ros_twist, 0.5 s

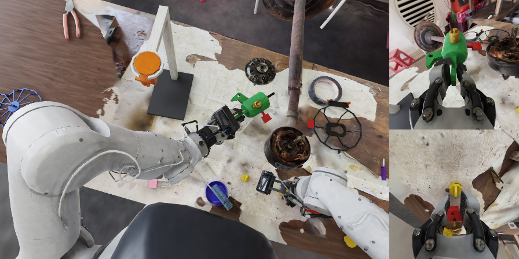R 286 -304 41, 0 0 -100, 99 -15 0, 20. L 455 -68 205, 78 -61 -14, -63 -75 -23, 9. Camera 203 4 833, 27 7 -96, 26 -97 0

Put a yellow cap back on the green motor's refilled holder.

right_twist: {linear: {x: 0.000, y: 0.001, z: -0.024}, angular: {x: 0.00, y: 0.00, z: 0.00}}
right_gripper: {position: 0.000}
left_twist: {linear: {x: 0.000, y: 0.000, z: 0.000}, angular: {x: 0.00, y: 0.00, z: 0.00}}
left_gripper: {position: 0.000}
